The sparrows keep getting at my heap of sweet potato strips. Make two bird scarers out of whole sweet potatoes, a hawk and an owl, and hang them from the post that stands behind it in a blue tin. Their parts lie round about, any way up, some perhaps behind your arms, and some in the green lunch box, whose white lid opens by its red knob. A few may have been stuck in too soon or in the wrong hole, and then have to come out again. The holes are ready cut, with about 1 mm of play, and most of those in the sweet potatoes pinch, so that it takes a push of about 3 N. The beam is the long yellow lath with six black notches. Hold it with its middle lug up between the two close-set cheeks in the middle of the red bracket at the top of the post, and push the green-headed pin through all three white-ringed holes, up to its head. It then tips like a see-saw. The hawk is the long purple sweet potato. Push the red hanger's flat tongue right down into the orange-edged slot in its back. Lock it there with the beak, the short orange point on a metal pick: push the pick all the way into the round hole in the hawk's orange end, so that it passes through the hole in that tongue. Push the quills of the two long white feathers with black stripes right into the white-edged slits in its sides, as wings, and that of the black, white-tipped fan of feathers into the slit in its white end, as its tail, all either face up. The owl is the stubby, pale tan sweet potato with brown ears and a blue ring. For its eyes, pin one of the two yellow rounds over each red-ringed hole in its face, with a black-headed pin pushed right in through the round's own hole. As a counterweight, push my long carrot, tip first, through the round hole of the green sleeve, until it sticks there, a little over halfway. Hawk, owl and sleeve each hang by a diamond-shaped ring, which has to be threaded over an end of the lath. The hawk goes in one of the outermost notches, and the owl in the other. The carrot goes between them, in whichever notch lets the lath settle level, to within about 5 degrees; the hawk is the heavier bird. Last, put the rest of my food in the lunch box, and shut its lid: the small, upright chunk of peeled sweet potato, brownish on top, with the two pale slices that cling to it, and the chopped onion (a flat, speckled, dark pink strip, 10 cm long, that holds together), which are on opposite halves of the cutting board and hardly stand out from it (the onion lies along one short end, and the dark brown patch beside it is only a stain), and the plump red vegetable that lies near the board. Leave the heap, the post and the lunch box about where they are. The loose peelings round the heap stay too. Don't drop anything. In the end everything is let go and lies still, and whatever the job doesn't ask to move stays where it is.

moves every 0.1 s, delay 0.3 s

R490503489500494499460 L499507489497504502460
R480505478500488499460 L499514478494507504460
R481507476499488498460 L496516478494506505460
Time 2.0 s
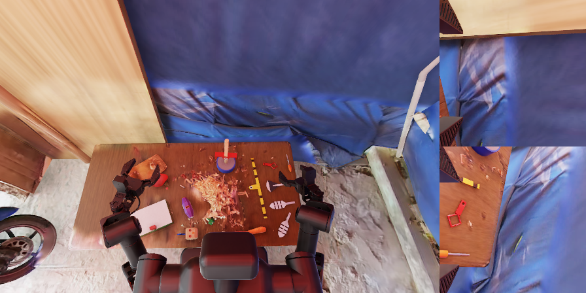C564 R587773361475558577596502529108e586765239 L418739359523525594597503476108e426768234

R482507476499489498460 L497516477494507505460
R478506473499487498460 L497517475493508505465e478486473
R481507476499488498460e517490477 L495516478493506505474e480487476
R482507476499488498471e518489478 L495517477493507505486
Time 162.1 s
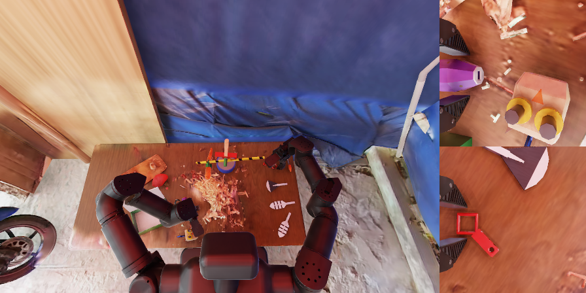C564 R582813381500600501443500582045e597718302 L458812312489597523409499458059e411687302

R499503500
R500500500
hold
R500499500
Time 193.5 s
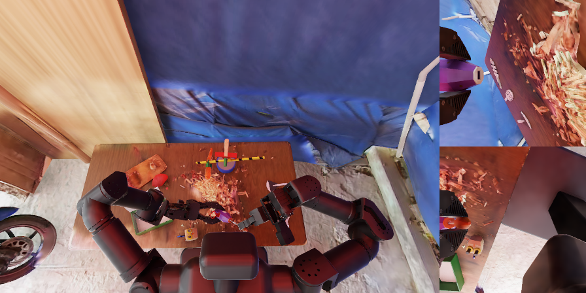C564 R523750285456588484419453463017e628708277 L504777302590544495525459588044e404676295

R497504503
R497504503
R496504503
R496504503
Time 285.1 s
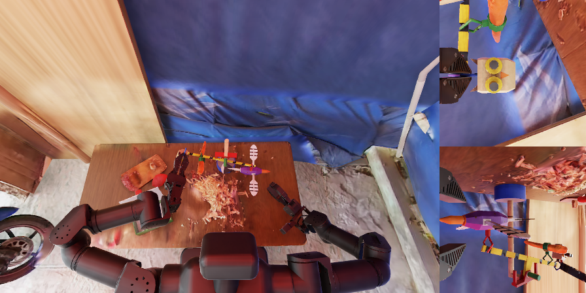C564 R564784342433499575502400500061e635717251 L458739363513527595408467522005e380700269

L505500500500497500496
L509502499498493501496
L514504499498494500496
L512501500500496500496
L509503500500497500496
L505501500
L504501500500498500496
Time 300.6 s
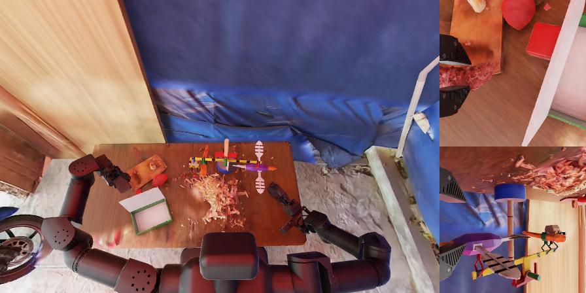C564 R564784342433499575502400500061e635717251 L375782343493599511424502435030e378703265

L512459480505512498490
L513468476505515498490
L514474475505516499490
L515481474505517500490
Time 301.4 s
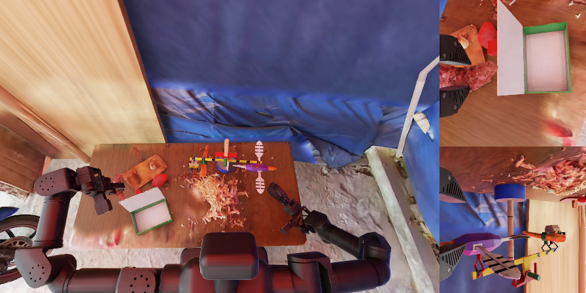C564 R564784342433499575502400500061e635717251 L384753324505597522406512468030e373697246

L513501477501518503490
L512505479500517503490
L512507479500516503490e500495489
L511512481499515503490e500494490
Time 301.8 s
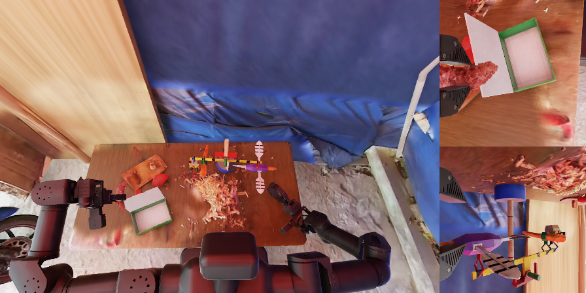C564 R564784342433499575502400500061e635717251 L389752314508597523401510493030e372696239

L509515482499515504490
L509523484498514503490
L508529484497514504490
L508526487497511503490
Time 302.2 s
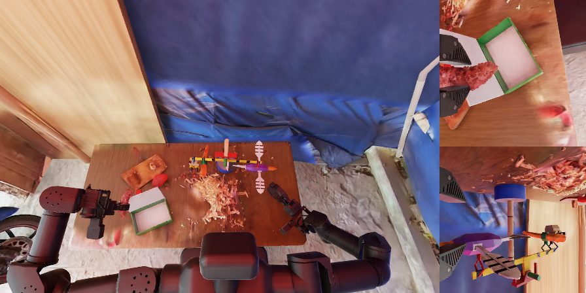C564 R564784342433499575502400500061e635717251 L393756306509597521401506516030e372695235

L509526489498510502490
L507531491498510502490
L509534489498510501490
L508535492498508501490e500497497
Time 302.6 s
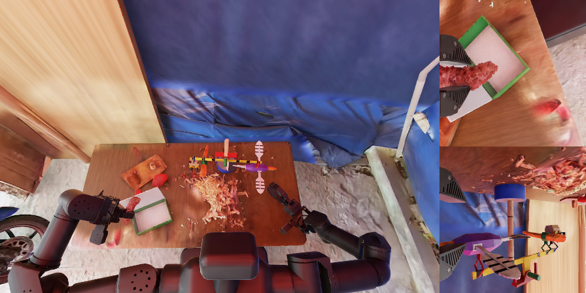C564 R564784342433499575502400500061e635717251 L395766301507598517405502532030e372694233

L507534495498506501490e500495501
L506533494498504501490
L505527496
L504523496
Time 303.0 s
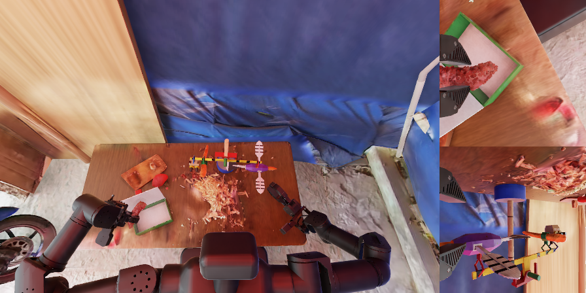C564 R564784342433499575502400500061e635717251 L397779299507599514410500543030e372695231

L503518498
L502515498
L501512499
L501510499
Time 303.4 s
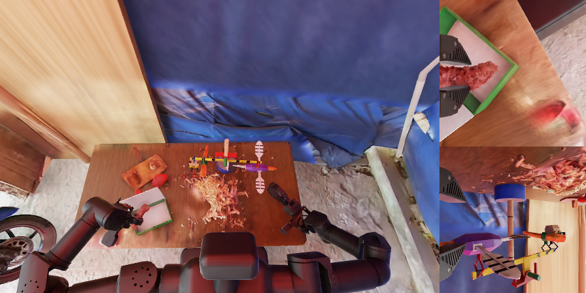C564 R564784342433499575502400500061e635717251 L398789298506599514411499545030e372695233

L501509499
L501509499
L501509499
L501508499
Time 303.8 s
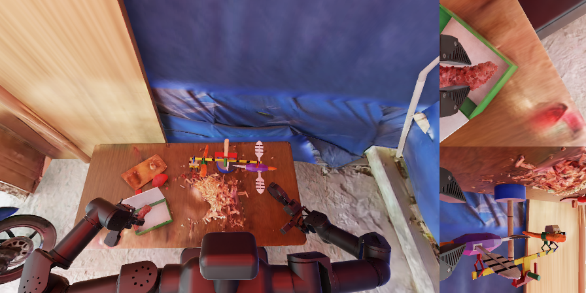C564 R564784342433499575502400500061e635717251 L399794298506599513411499545030e372695234

L501505499
L501502499
hold
hold
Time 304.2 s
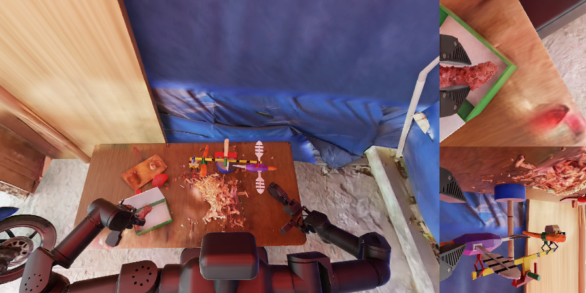C564 R564784342433499575502400500061e635717251 L399796298506599513411499545030e372696234

L501504500500501499490
L501507500501501498490
L501508499
L501507497
L501508498
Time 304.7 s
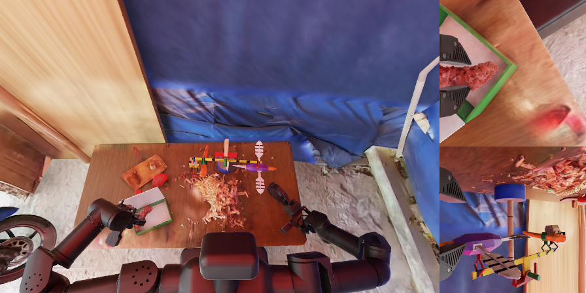C564 R564784342433499575502400500061e635717251 L399797299507599514411500546030e372696234

L500507499
L500507499
L500508500
L500508499
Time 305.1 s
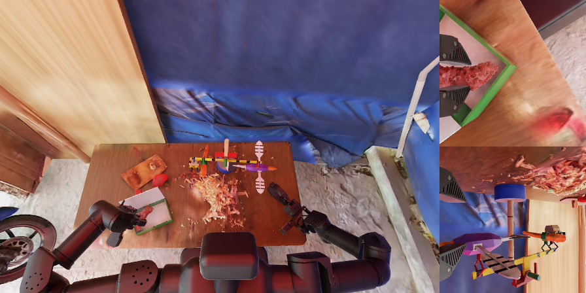C564 R564784342433499575502400500061e635717251 L399800298508599514411501546030e372696234

L501508499
L501508499
L500507499
L500507498
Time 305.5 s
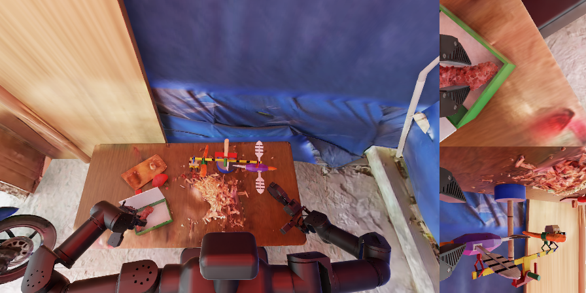C564 R564784342433499575502400500061e635717251 L399803299508599514411501546030e372697235

L500508499
L500507499
L500507499
L500508499
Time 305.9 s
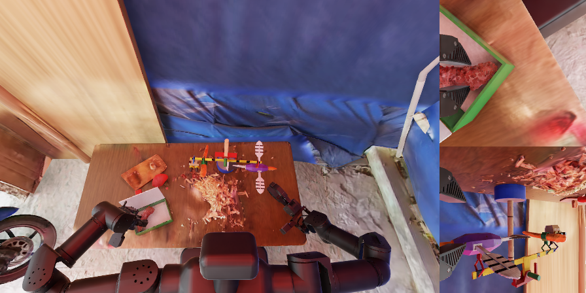C564 R564784342433499575502400500061e635717251 L399805299508599514411501546030e372697236

L500508499
L500508499
L500508499
L500506499
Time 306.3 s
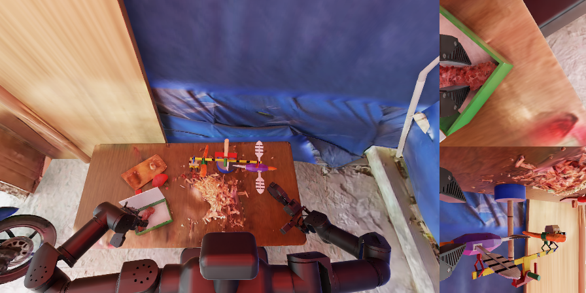C564 R564784342433499575502400500061e635717251 L399808298508599514411501546030e372698237

L500504499
L499504500
L499505499
L500504499
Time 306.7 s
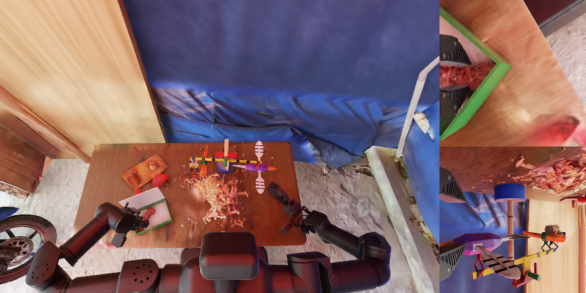C564 R564784342433499575502400500061e635717251 L399810298508599514411501546030e372698238

L500504499
L500504499
L500504499
L500500500
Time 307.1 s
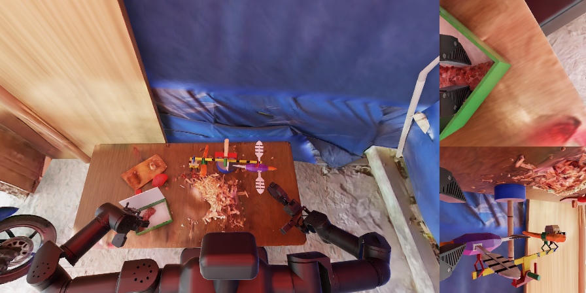C564 R564784342433499575502400500061e635717251 L399812299508599514411501546030e372699238

hold
L500499500
L500498500
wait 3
L500499500500500500514
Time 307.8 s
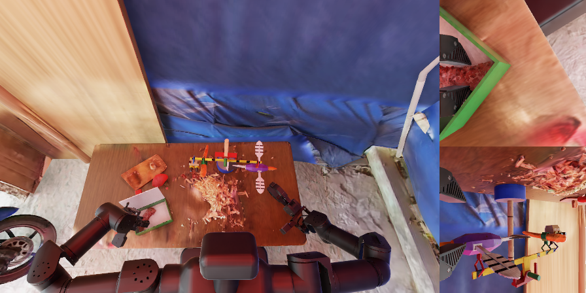C564 R564784342433499575502400500061e635717251 L399812298508599514411501546030e372699238

L500500500500500500507
L500500500500500500505
hold
hold
hold
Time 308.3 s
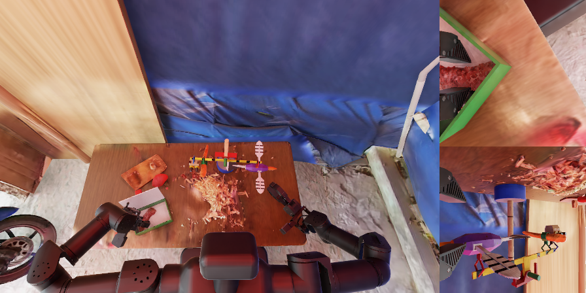C564 R564784342433499575502400500061e635717251 L400811298508599514411501546036e372699238

L499477500
L499454500
L498445502502500500525
L499447502502500500525
L501453505501495500520
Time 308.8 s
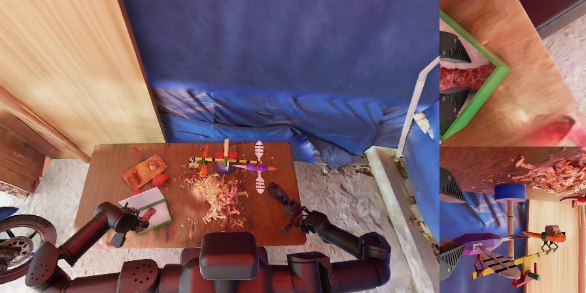C564 R564784342433499575502400500061e635717251 L399806297508599512411502546036e372698237

L502458512501491500508
L503463519501486499500
L505465523500483499500e499497520
L506467524499482499500e499498522
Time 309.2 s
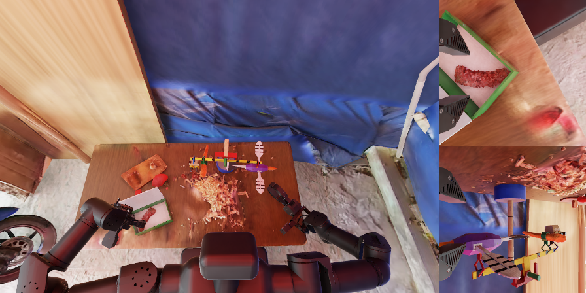C564 R564784342433499575502400500061e635717251 L400786297508599513409502542060e372694233

L507470523499481499500
L507471523499480499500
L507472522499481499500
L507476521499482498500
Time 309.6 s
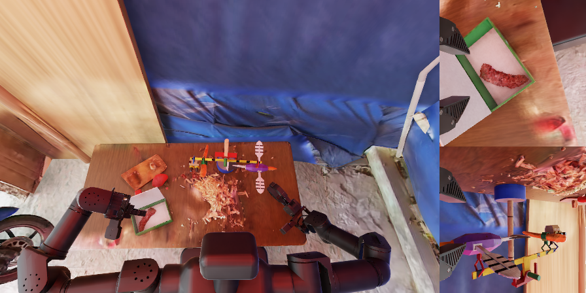C564 R564784342433499575502400500061e635717251 L403771306506599514402503519061e372694240

L507478521499482498500
L505483521499482499500
L505486521499482499500
L504489521499482498500
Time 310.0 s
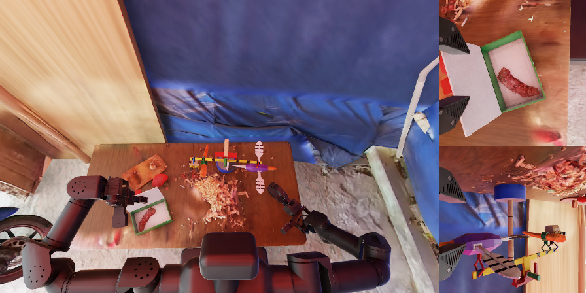C564 R564784342433499575502400500061e635717251 L405760314503599514400504491061e373696246

L503491522499482498500
L502492522499481498500
L503492522499481498500
L502493522499481498500
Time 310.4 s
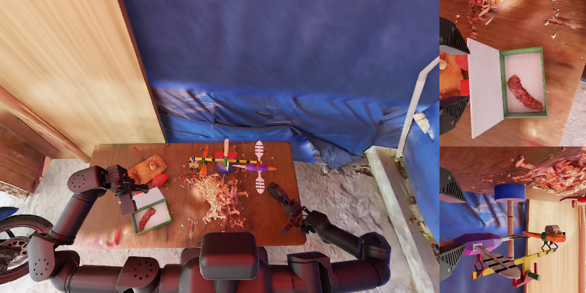C564 R564784342433499575502400500061e635717251 L407755323501599512406505466061e373699251

L502494522499482498500
L501496522499482499500
L501497521499482499500
L500499521499481499500
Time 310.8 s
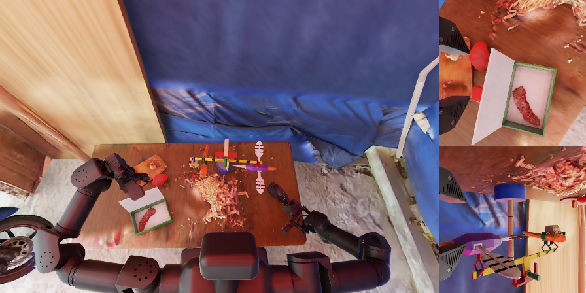C564 R564784342433499575502400500061e635717251 L408752331500599510419506441061e375702256

L499500521499481499500
L499501521499481498500
L498503521499481498500
L498504521499482499500
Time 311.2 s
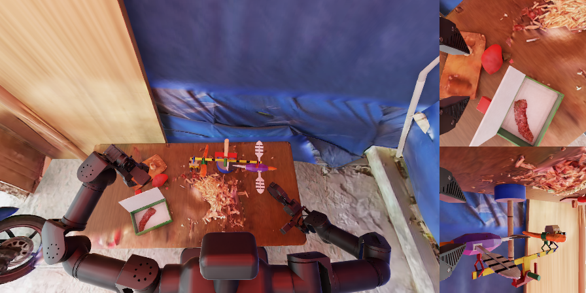C564 R564784342433499575502400500061e635717251 L408751340498600509438506422061e377704262

L499504521499482499500e506497516
L498506520499482498500e506495515
L496507520499482499500
L495513520499482499500
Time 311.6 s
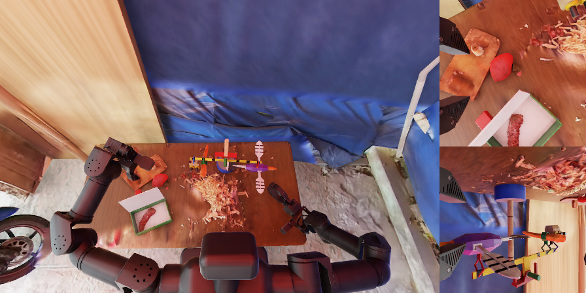C564 R564784342433499575502400500061e635717251 L407752349498600507461505408061e380706269

L495517520498483498500
L492523520498482498500
L491527521498481499500e510501517
L490529520498481499500e512501518
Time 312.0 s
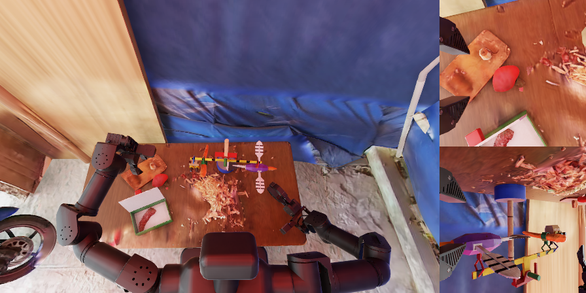C564 R564784342433499575502400500061e635717251 L405756357498600505486505401061e383706275

L489527520498481499500
L489529520499481499500
L490532519498481499500
L494522510498489500500
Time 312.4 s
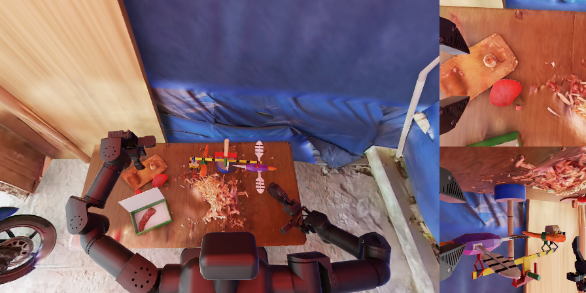C564 R564784342433499575502400500061e635717251 L402766366499600503513503401061e388707282

L496524506499493500500
L495529507500492500500
L497531505498493499500e511505510
L499525502499496499500e508503507
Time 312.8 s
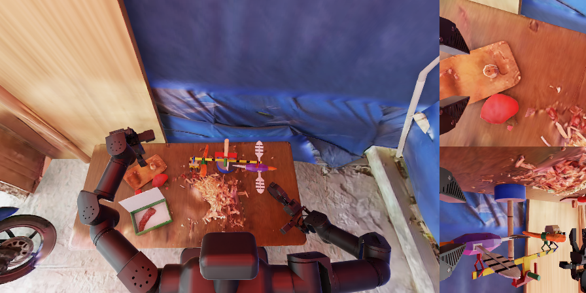C564 R564784342433499575502400500061e635717251 L399775373499600501532502405061e395711288

L498520501
L500518499
L501517498
L501514499
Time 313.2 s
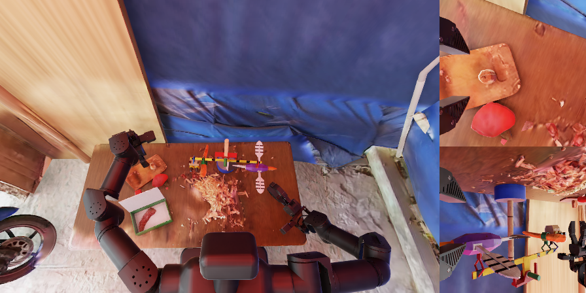C564 R564784342433499575502400500061e635717251 L398785375500600501539501408061e398713291

L502512499
L501510499
L501509499
L501509500
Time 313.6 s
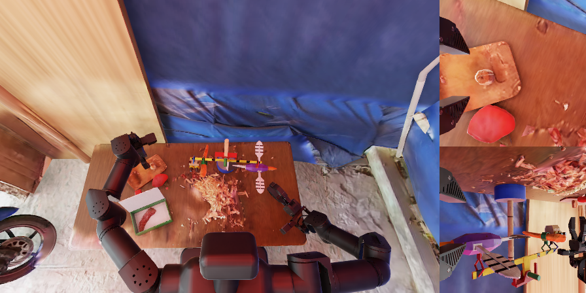C564 R564784342433499575502400500061e635717251 L398791375500600501540501408061e399715291

L502509500
L502506499
L501504499
L501502499
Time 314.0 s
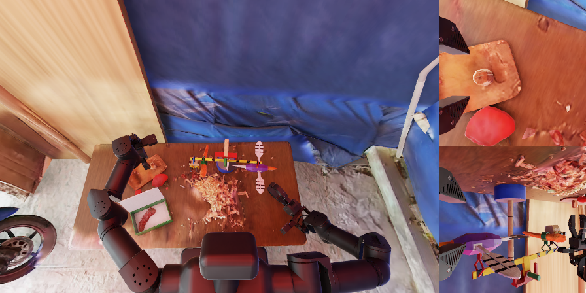C564 R564784342433499575502400500061e635717251 L398793375500600501540501408061e400716292

L501502499
L502502499
L501502499
hold
hold
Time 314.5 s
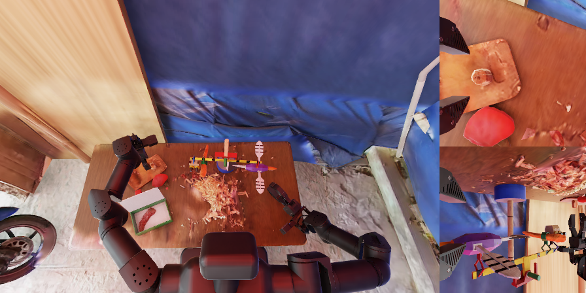C564 R564784342433499575502400500061e635717251 L398794375500600501539501408061e400716292

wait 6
L501503501499499500500
L502505501499498500500
L504506501500497500500
L503507501
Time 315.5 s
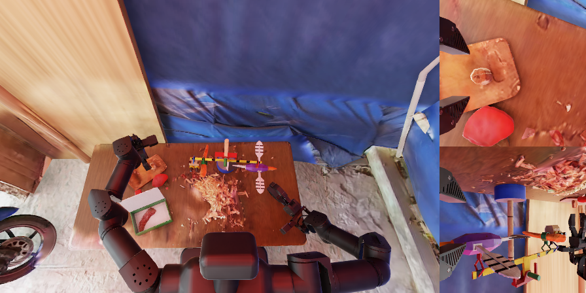C564 R564784342433499575502400500061e635717251 L398795375500600501540501408061e400716292

L505508501500498500500
L505507501499497500500
L504507501
L503507501500498500500
